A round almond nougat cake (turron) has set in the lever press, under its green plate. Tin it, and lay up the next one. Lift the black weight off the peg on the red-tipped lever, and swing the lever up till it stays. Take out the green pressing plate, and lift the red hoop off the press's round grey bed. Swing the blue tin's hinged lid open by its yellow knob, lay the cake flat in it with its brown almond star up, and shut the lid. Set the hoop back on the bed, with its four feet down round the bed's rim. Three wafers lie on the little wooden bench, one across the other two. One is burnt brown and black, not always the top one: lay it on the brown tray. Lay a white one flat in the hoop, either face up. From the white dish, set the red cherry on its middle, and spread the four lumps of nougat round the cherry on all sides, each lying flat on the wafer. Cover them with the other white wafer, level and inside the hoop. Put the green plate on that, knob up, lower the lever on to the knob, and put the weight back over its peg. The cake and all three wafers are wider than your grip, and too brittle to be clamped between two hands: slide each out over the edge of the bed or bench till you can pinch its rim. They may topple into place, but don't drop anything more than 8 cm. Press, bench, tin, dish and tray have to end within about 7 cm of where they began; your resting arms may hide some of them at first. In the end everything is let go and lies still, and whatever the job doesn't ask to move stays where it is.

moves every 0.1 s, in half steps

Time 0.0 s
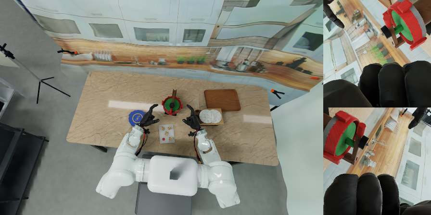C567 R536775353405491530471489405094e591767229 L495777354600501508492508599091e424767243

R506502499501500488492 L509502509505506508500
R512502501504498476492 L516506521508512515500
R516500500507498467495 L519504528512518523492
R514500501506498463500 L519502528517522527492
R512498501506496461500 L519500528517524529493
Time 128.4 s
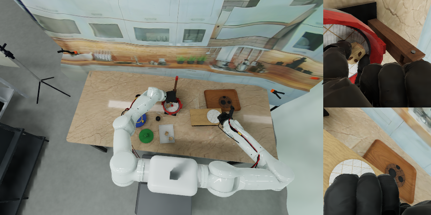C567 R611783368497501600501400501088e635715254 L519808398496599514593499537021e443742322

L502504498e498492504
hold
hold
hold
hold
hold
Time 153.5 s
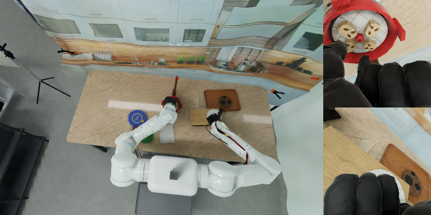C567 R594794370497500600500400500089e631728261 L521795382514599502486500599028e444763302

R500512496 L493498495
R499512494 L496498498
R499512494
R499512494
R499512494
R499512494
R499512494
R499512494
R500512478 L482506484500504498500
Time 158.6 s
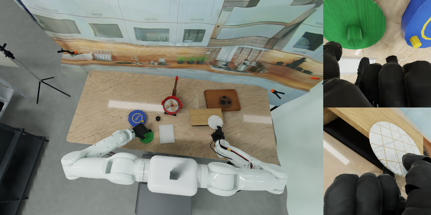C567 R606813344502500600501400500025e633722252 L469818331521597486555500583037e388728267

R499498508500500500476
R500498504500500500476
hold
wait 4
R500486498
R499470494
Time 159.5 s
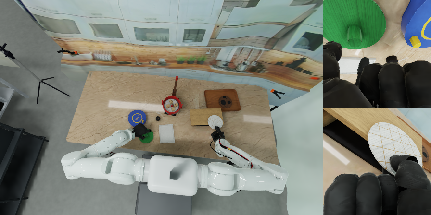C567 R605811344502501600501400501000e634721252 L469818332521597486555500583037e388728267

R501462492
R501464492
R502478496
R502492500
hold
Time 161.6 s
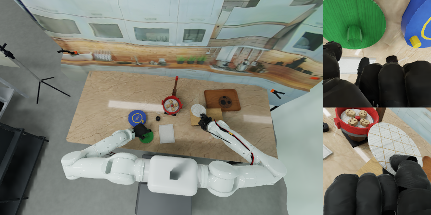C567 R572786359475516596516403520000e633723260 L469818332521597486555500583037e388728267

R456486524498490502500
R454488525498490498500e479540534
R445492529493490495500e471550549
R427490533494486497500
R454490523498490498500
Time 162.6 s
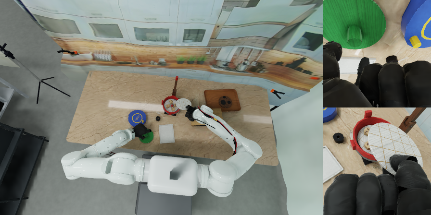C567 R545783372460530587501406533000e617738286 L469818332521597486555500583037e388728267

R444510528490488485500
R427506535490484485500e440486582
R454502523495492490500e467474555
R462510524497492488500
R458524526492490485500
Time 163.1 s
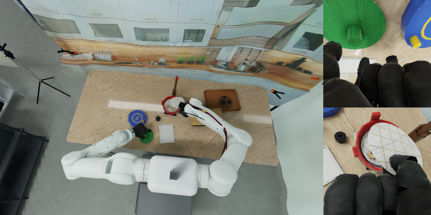C567 R533786379457541581487409539000e606736301 L469818332521597486555500583037e388728267

R450526525490490485500
R464518520495492488500e460468546
R477522512497496492500e477464532
R493522513499498492500
R493524507
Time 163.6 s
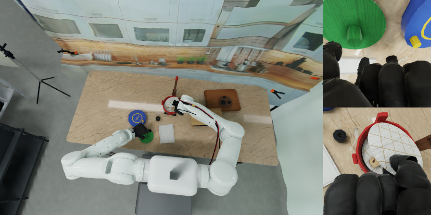C567 R527792383457547577478412542000e597732309 L469818332521597486555500583037e388728267

R492522503500498496500
R496516500e495476515
R496514498e497470514
R503510506
R500514504
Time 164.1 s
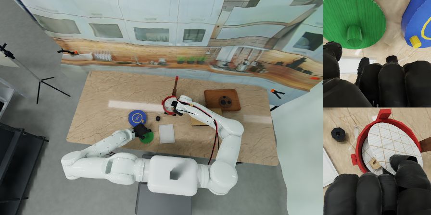C567 R526795383457548576476412542000e595729311 L469818332521597486555500583037e388728267

R498518502
R498516500e497486506
R500510498e499484506
hold
hold
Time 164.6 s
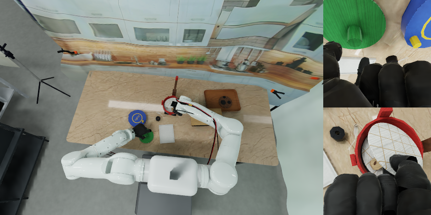C567 R525797383457548576476412542000e594727312 L469818332521597486555500583037e388729267

hold
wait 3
R500500500500502500516 L502514500
R500500500500502500516 L502530500498502500500
R500502498500500500510 L504536498
R498502498 L502536502
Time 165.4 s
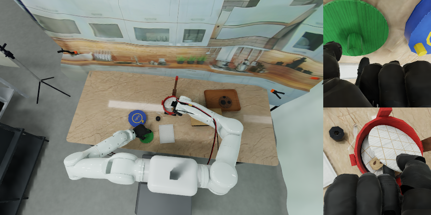C567 R526797384457548577476412542013e595727312 L469824332520597486556500583037e390733267

R507494487e512476501 L502526500
R516486474e526470495 L502516500
R526480473 L500506500500500500470
R523482472 L500502500500500500470
R521472472502498500500 L500502500500500500491
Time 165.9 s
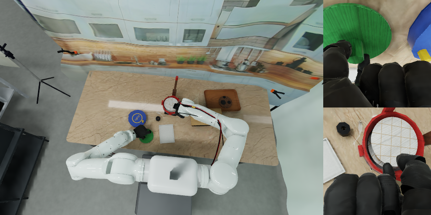C567 R529794377457548576476412541013e600722310 L470827332521597486556500583020e391735267

R520462476504498500500 L500502498500500500491
R511472487e520466496 L500502498500500500491
R504486496504496500500e508468501 L500486498
R506492501504492498500 L500474498
R504496500502494500500 L498470500
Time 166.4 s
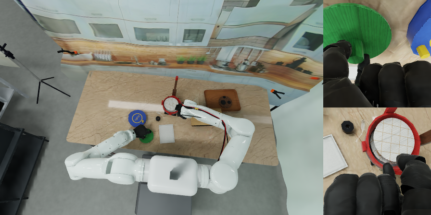C567 R531789375454546576474411538013e605717309 L470824331521597486556500583020e390734267

R502498500 L498478502
R502498498500496500500 L498482500
Re502480502 L500484500
R502498502502496500500e500478504 L498484500
R502496502502494498500 L498484500
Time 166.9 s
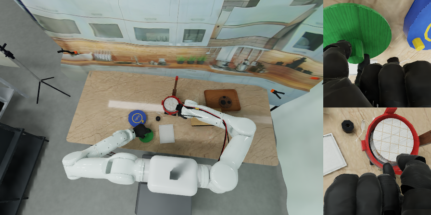C567 R532789375452546575473411537013e605715309 L470820331521597486556500583020e389730267

L498484500
R500498498500496500500 L500486500
L500492500
L500496500
hold
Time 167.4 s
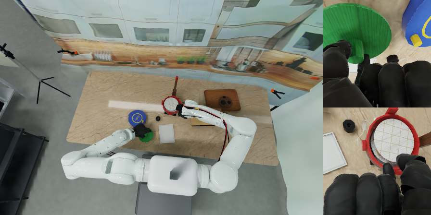C567 R531789375451546574472411536013e606714309 L470818331521597486556500583020e388728268

hold
R506494501504490500500 L505476506
R510486503510480497500 L509454513
R515486505510478497500 L521442528
R510490503506476497500 L530440537
R510494503504476496500 L536438541
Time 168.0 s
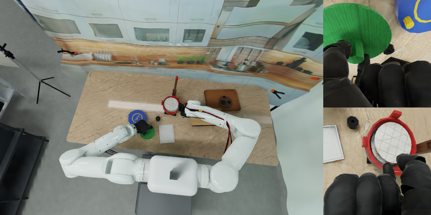C567 R533786375438543566464410525013e609712306 L474807336520597484555502583020e388726269

R508492503504476496500 L541442546
R511492505506478495500 L543448550
R511492505506478495500 L545448552506500497490
R506496503504486498500 L532464535506500497490
R509494505504486498505 L534468535
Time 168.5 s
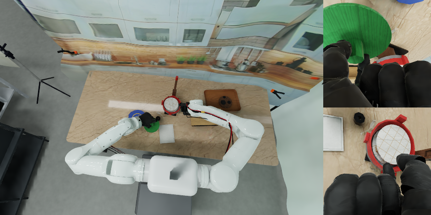C567 R534785375428542555458410514014e612710305 L482797346520597486555501583020e391734273

R508494503504480496505 L540468542
R511492505506478495500 L551460553
R506496503504486498500e507504493 L536472537
R508496503504486498500 L536476539
R506494503506480495500 L541478546
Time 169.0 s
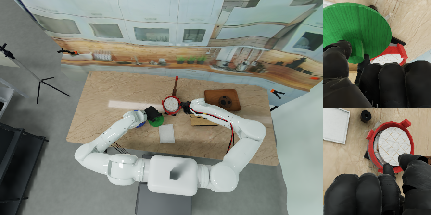C567 R535783376421543543454411502017e613709303 L491792356519597486555501583020e399744281

R509492505506480495500 L552470555
R507494505504488498500 L536478537
R508496503504486496500 L538482537
R508496503505480493500 L543488546
R509492505508478495500 L554482557
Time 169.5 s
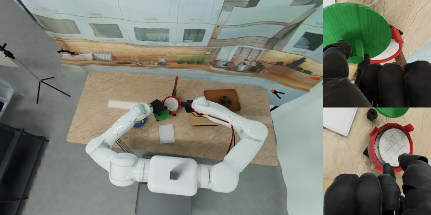C567 R537782376416544531451414490017e614707302 L501788367520597486555500583020e409750291

R506494503504486498500 L536486537
R508496503504488496500 L538490537
R508494503505482493500 L543500548502502500490
R508494503505478493500 L554498555
R507496505504486496500e496474502 L538496537
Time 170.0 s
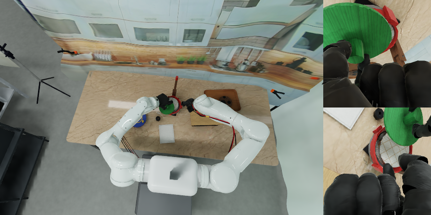C567 R538781377414547519450416478017e615705302 L510787378520597487556499583020e420753301

R509496505504488496500e496470504 L538504535
R507492505507482493500 L540518544
R507492505508482495500 L547518546
R502494504506486497500 L535510533
R502496504504492498500 L522516520
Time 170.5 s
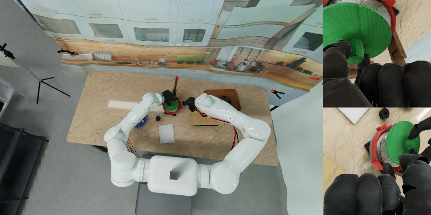C567 R539779377413549510451419468017e614701302 L518791387521597487556499583020e430754308

R502496504502494498500 L515526515
R502498502502494498500e492478505 L513528509
R502498504e492478505 L511520507
R502498504502496498500 L509516507
L506508503
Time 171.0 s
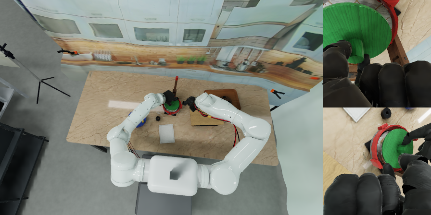C567 R540779377414550507451420465017e613698303 L520797389521597487556499583020e434754309

R500498502502496498500 L504508502
L502510502
R500498502502496498500 L502514500
R500498502502494498500 L504514498
L504514496
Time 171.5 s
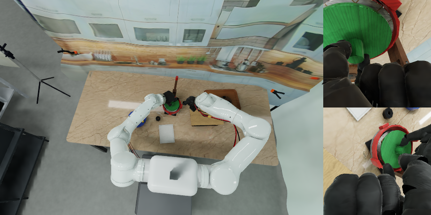C567 R540779377414551504451421463017e613697303 L521800390521597488556499583020e435754309

L502508498
Re496488502
Re496488502
hold
hold
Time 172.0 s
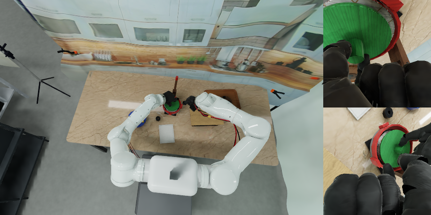C567 R540779378414552504451422462017e612696303 L521800390521597488556499583020e435755309

hold
hold
hold
R497492508502490498505 L500502498502500500521
R494484517504480496505 L500502498502500500521
R492480523507472491500 L500500498500500500512
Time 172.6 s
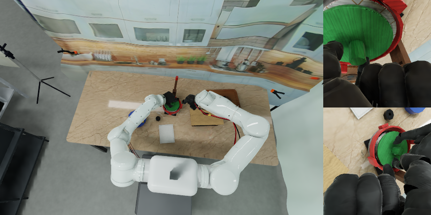C567 R539777379415553496454423456021e610694305 L521801389520597488556499583034e434755308

R494482521507466489500 L500496502
R494482519509464489500 L498470502
R494480521509464489500 L498446502
R494482519509464491500 L496442498
R494482521511464491500 L493456491
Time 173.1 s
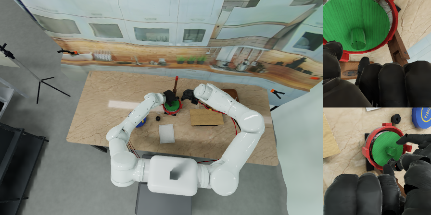C567 R537772384426561473466431436021e603688309 L521793388521597488556499583035e432754309

R496484517511464489500 L486472479500504500500
R494482517511464489500 L483482471500506500500
R494480519511466491500e477498512 L479490470500506500500
R494482519511466491500e479502512 L479492468498506498500
R490482517511466493505 L477496470498506500505
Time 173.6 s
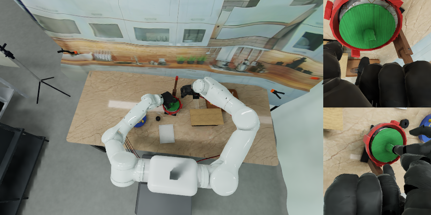C567 R535768388443571458484441421022e596687312 L517789381521597486561499579036e426753305

R490482517513464493505 L475496470500506500505
R492482517513464493500 L475498468500506500500
R494482517515466490500 L475500468498506500500
R494482517515466490500 L475502470498506498500
R491480515515466492500 L473504472500506498500
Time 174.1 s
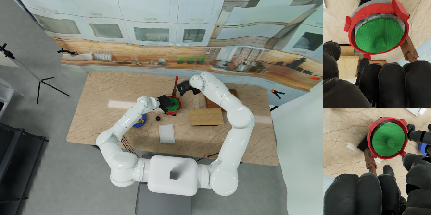C567 R533764391462579452506451413025e591685315 L512788374520597484565499576039e420752301

R492480517515466492500 L469506473500506500505
R492480517517466492500 L469508473498506500505
R492482517517466492500e488504505 L470512479498506500500
R493482515517466492500e490504505 L470516481500506500500
R487480515518468496500 L468518485500506500500
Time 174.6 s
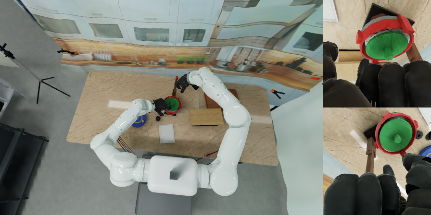C567 R532759395485589457533464413025e587685316 L504791367519596482570500571043e413751296

R487480515518468496500 L469522487498506500500
R489480515520466494505 L469526493498504500500
R489480515520466494505 L470530497500504500500
R491480515520468494500 L472532499500506500505
R492480517522468496500 L474534503498506500505
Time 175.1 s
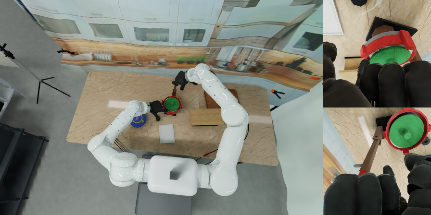C567 R529754399501596472558477422029e584684317 L497798366519596480574500567045e410750294

R491480515522468496500 L478536504498506500500
R491482515520470496500 L482536506498506498500
R491482515520470496500 L489536507498506498500
R491482515522468496500 L489536509498506500500
R489480513524468496500 L493534509498506500500
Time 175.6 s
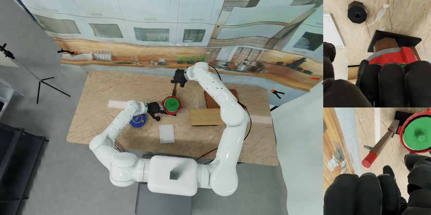C567 R528750403511599492576486436029e583683317 L493806367518596478578500563046e412751295

R487480513524470498500 L495534509500506498500
R487482513522470498500e506506499 L497536506500506498500
R492482517522470498500 L497538506498506500500e510492523
R490484517522472500500 L499536506498506500500e511488527
R492488517522474500500 L495534509500506500500
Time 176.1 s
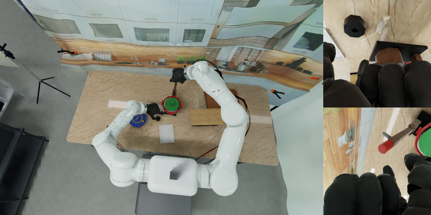C567 R525745408513597520592496460029e583684317 L491816369517596476581500558046e415750299

R495494511514484501500 L498522504
R499500510512486501500 L502518502
R499500512514484499500 L502518502
R499502512514486499500 L502518502500502500500e504490518
R497502508510488499500 L502512502e502486518
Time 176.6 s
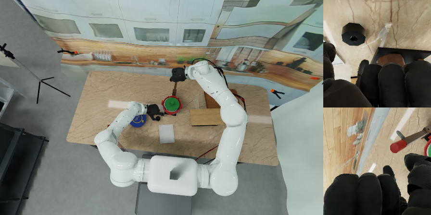C567 R525744411510594533596499473029e583685317 L492821369517595475582500557046e417750301

R499508506506492499500 L498506504
R499510508508492499500
R499514508508492499500
R499512508506494499500
R500508504 Le497490508
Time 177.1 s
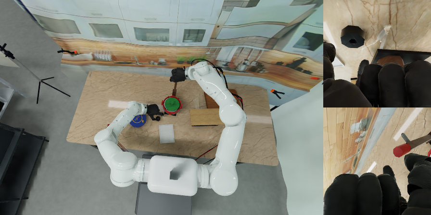C567 R524746413509591540598500479029e582686318 L491822369517595475582500557046e417749303

Le497490508
L496500500
hold
hold
hold
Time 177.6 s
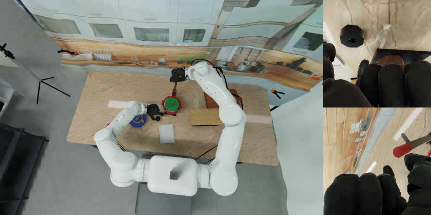C567 R524746413508591540598500479029e582686318 L491822369517595475582500557046e417748303

hold
hold
hold
R501516506
R503530514
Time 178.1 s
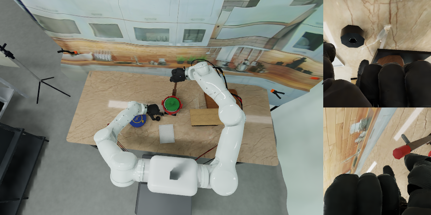C567 R524747413508591540598500480029e582687318 L491822369517595475582500557046e417748303

R506540516
R504540516
R503530512
R501522508
R501510506498500500476
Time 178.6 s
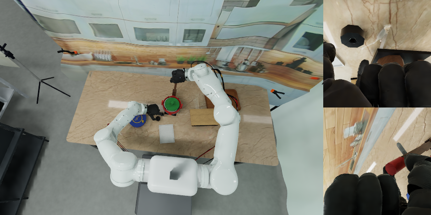C567 R525756416508591540598500480022e578693321 L491822369517595475582500557046e417748303

R498504502498500500476
R500500502500500500494
R500498500500500500494
R500498500500500500494
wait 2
R497500488508500499490
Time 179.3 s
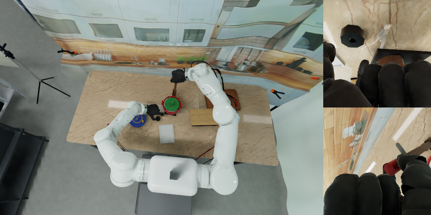C567 R525756417509591540598500479015e578693320 L491822369517595475582500557046e417748303

R494498476516500498490
R490500457522500496490
R489502447526500495490
R486506437528498495490
R486510435528496495490
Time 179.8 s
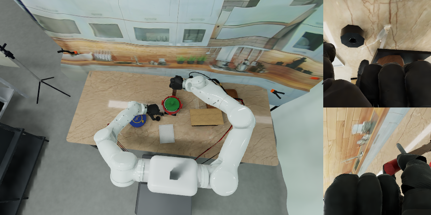C567 R523756407513578561598500479015e593686314 L491822369517595475582500557046e417748303

R485518433528498495490e552498473
R487522433528498495490e544508478
R485530431528498495490
R485536431528500495490
R487544433526500495490
